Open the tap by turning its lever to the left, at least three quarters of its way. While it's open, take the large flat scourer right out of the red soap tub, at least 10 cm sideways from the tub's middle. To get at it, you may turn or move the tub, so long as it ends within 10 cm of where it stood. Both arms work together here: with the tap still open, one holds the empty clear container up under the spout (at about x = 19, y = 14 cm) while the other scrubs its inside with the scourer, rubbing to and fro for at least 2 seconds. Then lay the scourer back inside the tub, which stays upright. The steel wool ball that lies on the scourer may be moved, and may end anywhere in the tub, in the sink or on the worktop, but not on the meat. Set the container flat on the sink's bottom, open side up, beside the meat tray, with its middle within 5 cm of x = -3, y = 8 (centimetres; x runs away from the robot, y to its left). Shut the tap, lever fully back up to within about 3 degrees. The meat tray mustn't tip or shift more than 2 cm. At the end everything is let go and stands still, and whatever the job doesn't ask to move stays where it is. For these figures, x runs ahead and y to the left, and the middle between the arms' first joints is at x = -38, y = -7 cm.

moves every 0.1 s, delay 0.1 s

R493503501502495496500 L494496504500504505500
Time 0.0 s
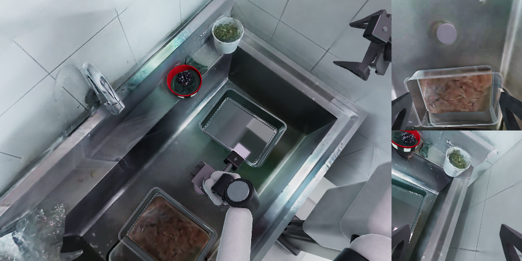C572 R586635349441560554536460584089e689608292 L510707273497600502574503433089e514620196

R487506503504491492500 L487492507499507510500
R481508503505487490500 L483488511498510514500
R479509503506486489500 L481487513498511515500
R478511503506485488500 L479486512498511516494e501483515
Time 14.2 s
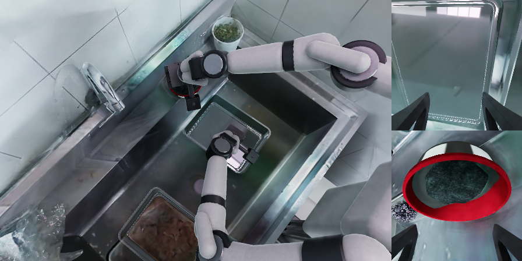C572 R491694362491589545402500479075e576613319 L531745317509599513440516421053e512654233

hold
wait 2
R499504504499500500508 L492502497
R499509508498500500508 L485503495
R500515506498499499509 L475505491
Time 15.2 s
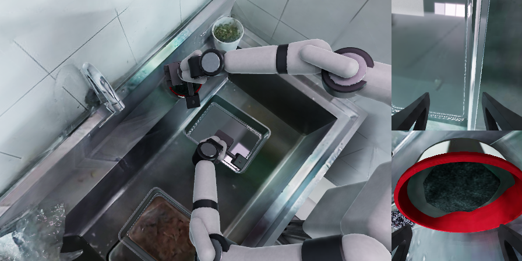C572 R491700366492590544402501480086e573618318 L520748312510599512440516421052e511654232

R498518497 L488529499501500500489
R498516497 L505534504501501499492
R498515498499499501496 L512529508501501498491
R499514500 L510521508501501498495
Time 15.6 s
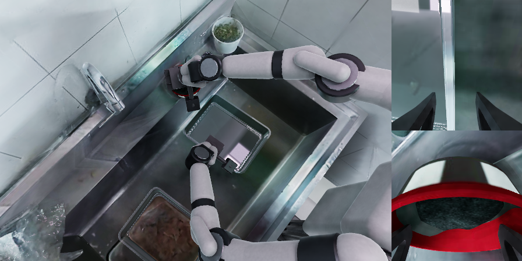C572 R491706366492590544402501480086e572622318 L515759311508599512440515421039e513658235

R499510499 L503510505501500500462
R498507498 L502502504501500500464
R499505497499499500495 L500499502501500500480
R500505495499499500495 L500499502
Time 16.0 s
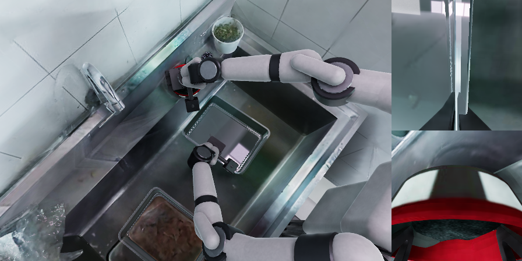C572 R491709366492589544402501481081e571624317 L516764312509599512440515421002e515662237

R500504494499499500479 L500499502
R500503495499499500482
R501503496499499500487 L503492497
R501503496499499500488 L506485491502501501498
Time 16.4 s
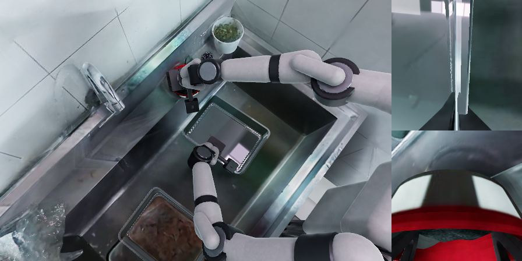C572 R491709366492589544402500480073e571624317 L516763312509599513440516421002e515661236

R499499496499499500488 L507477483502501502498
R498495497 L502474475500500503498
R497491499 L500472475500499503498
R498487499 L492472478501499504498
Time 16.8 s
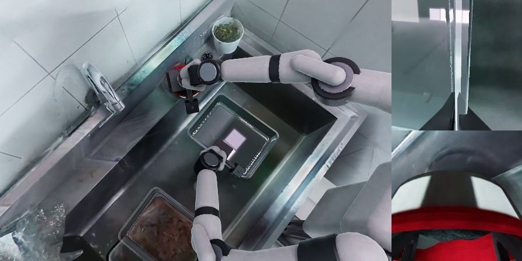C572 R490709365491590544402500480073e571624317 L521754307508598516438517424002e512655227

R498483499 L486472477502500505498
R498478501 L481472476502500505498
R500486501 L486481483501499503498
R501478501 L476477483502500504498
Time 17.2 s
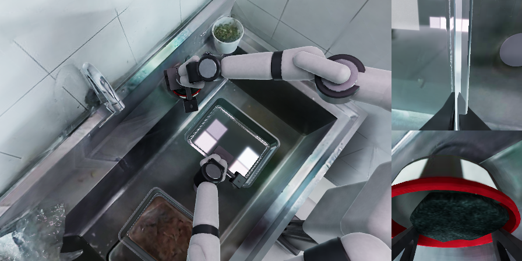C572 R489703364491590543402500479073e572620317 L517743298502598518436515424002e509644217

R502469499 L466469477503501506498
R502466502500496500490 L463467476503501507498
R504473503501493500490 L466473478502500506498
R506480501500492500490 L475476482502501504498
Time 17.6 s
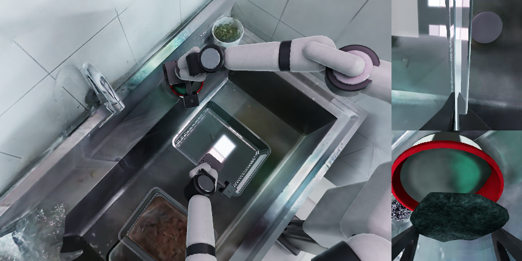C572 R489693364489590543403500476073e574614318 L506733290496598521435514425002e509634209

R504487500500494500490 L483483489502501503498
R504488500500493501490 L480482488502501504498
R505486498500490501490 L478479485502501504498
R506483499500489500490 L473474483503501505498
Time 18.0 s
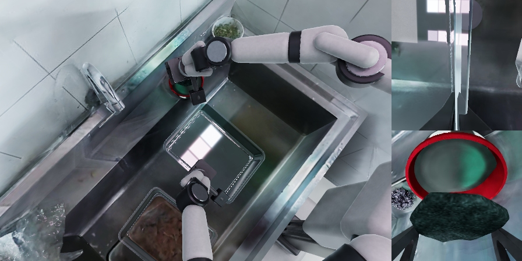C572 R491688363486590541406501466073e578609320 L499726285492597524433513427002e511627203

R505487502500492500490 L479481488502501504498
R505489502500493501490 L481482488502501504498
R505491499500492500490 L479479485502501504498
R505488499501492500490 L474474483502501505498
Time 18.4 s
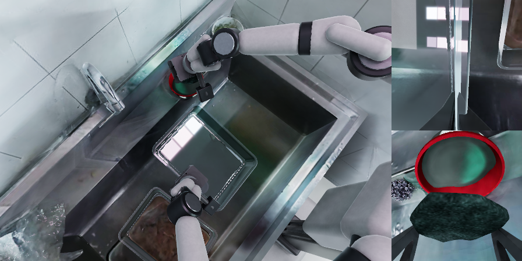C572 R493684362481590538410500456073e581605321 L490719280487595527432512428002e513621199

R503490501501494500490 L478481487501500504498
R502495502500497500490 L479482490502500503498
R501498501 L475481490502501503498
L467476488502501505498
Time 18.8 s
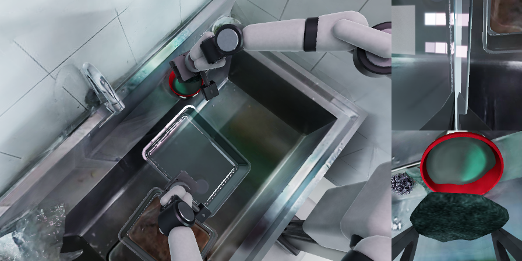C572 R494682361479590538413500450073e583603321 L483711276484594531430511429002e515617195

L474482489501500505498
L477487498501500503498
L472487504501500502498
L464484507502500503498
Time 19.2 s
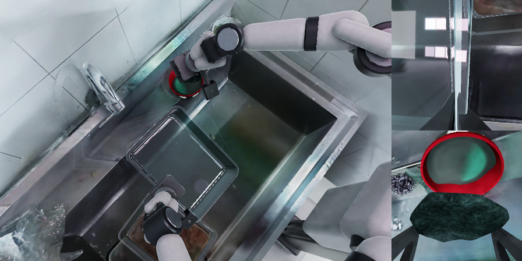C572 R494682362479590537413500450073e583603322 L471705273479592532430508429002e516614194

L479490508
L483495511501501501498
L482497513
L481495515
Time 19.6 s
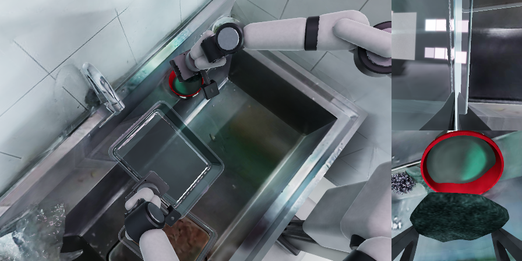C572 R494681362478590537413500450073e583603322 L461701276476591533429507430002e513616198

L487497513501501500498
L490498511
L493499507
L494499505
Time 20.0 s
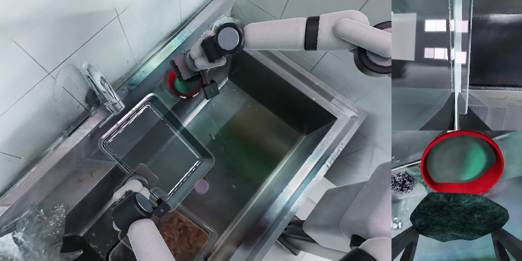C572 R494681362478590537413500450073e583603322 L455699281475591534429507430002e511619203

L495499505501500500498
L495499506
L496500505
L495499505
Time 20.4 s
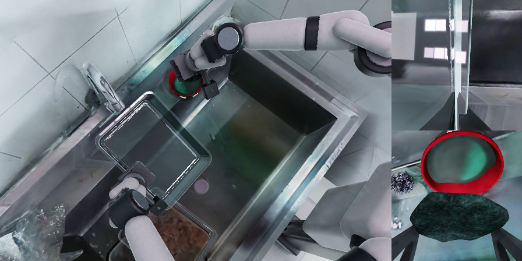C572 R494681362478590537413500450073e583603322 L453699282475590535429507430002e510620205

L495498505
L496499505
L498499503
L500500502
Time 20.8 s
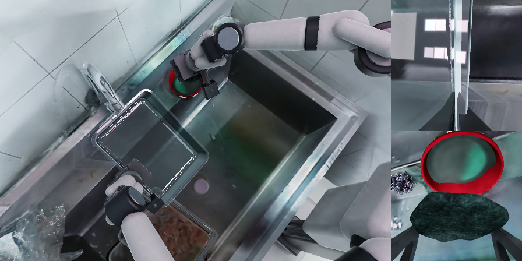C572 R494681362478590537413500450073e583603322 L451698284475590535429507430002e509621207

hold
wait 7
R499502491499498500490
R498502483498496500490
R495503471497493499490
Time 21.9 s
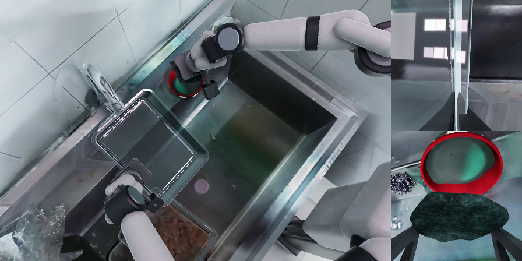C572 R494681360478590537414500449073e583602321 L451698284475590535429508430002e509621207

R494504464496492499490
R494504464495492499490
R494504463495491499490
R493504462495491499490
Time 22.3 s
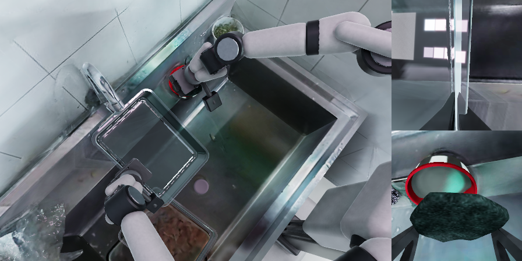C572 R493683349476592530420498440073e583601320 L451698284475590535429508430002e509621207

R493504459495491499490
R494502471496494500490
R492501471497495500490
R490501466496494500490
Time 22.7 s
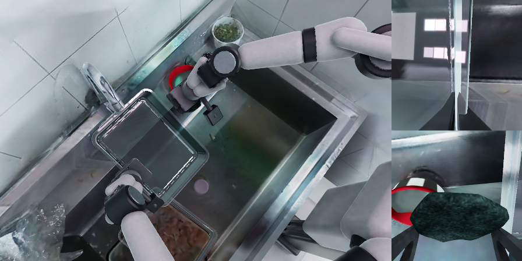C572 R491684337474594523427497432073e582601319 L451698284475590535429508430002e509621207

R488502459496493500490
R491502468496495500490
R488502471497497500490
R483502468
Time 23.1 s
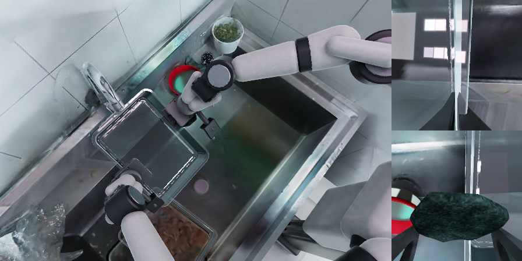C572 R487685325473595518432494427073e579601316 L451698284475590535429508430002e509621207

R480501466498499500490
R488504473
R486509476500500500490
R482513477502501501490
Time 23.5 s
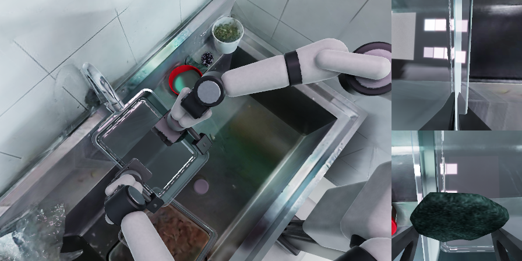C572 R480685314472595515435492425073e574604311 L451698284475590535429508430002e509621207

R479515474502502502490
R484524475502500503490
R489534485504500505490
R494534496504501505490
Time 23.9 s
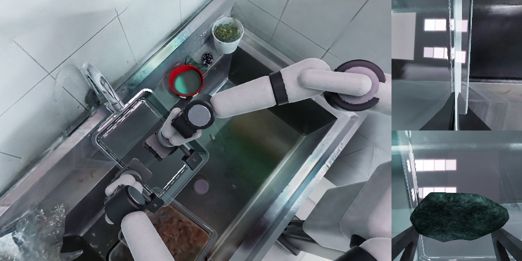C572 R473692306468593519434493425073e569609307 L451698284475590535429508430002e509621207

R498531496502501503490
R498529493501501502490
R499526490
R501523491
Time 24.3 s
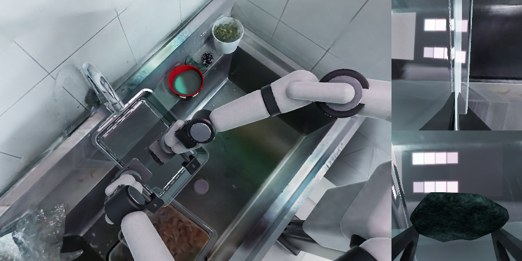C572 R473704306465591523433494426073e567616306 L451698284475590535429508430002e509621207

R491508505
R482496516 L500497502
R495500505 L500496502
R513511491 L501497502
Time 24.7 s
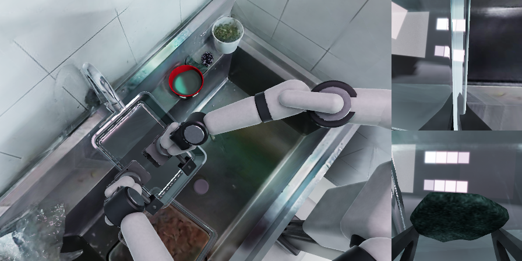C572 R469706307465591523434493425073e565620303 L450699283475591534429507430002e509621207

R524521477
R525520478 L498496503
R507508495 L498495503
R490497510 L498495504
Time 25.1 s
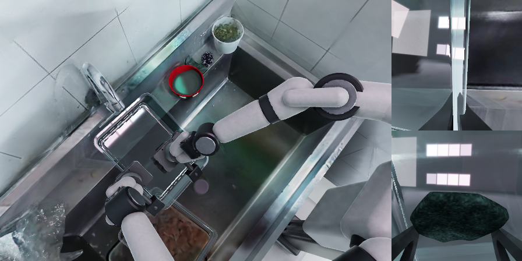C572 R475711302463590524434493426073e567618306 L451700282476591533429507430003e509621207

R480491520 L499496503
R478491522 L503500500
R495502508 L508506498499502498497
R513512496501503501490 L510509497498502497496
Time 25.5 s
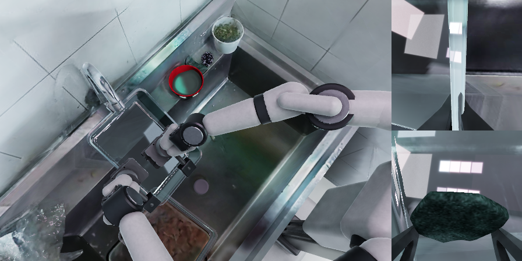C572 R469707305465591522435493424073e564621302 L448697284472589536430506429004e509621207

R524518486 L509508498498502497496
R523516482 L503502501
R506505496 L497497502
R491497510 L497497502
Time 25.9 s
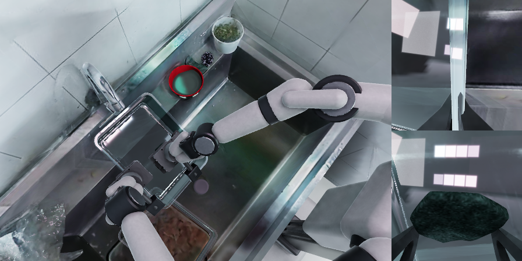C572 R474711302463590524433492426073e566619305 L451700282476591533429507430004e509621207

R481491519 L497497501
R479490521
R496500508 L505504498
R514511495501502501490 L508508497498501497496
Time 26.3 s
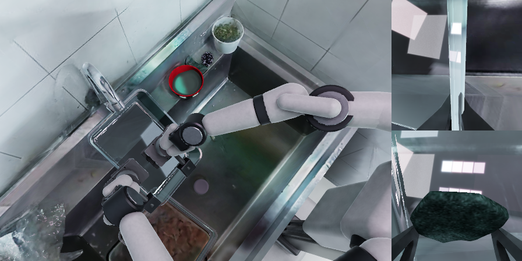C572 R469708305465591522435493425073e564621302 L448697284472589536429506430005e509621207

R524518486 L508508497498501498496
R524516484 L501502501
R507505496 L497496503
R491497509 L495495502
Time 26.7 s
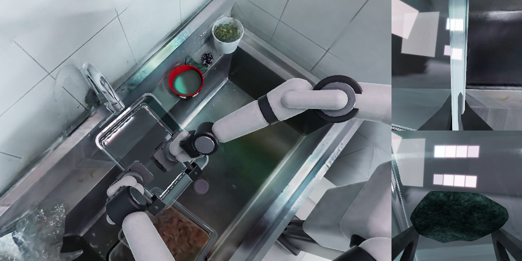C572 R474711303463590524434493426073e566619305 L452700282476591533428507431004e509621207

R481491518 L496496501
R479490519
R496501505 L506505498
R513511493501503501490 L509508496498501497496
